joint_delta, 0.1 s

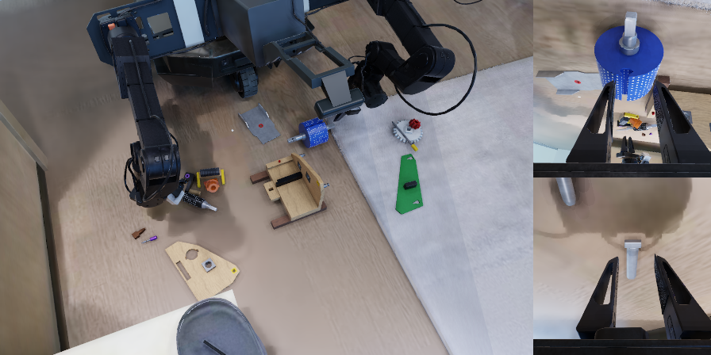R joints -14 108 -24 -60 7 -49, 135 -414 52, -13 -12 -98, 69 -73 0, 32. L joints -23 110 -11 -76 0 -101, 119 186 116, -8 -35 -93, 100 1 -9, 30. Camera 806 -337 1129, -47 20 -86, 39 92 0

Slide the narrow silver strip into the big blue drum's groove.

R505549460495495502501 L500500500500500500501
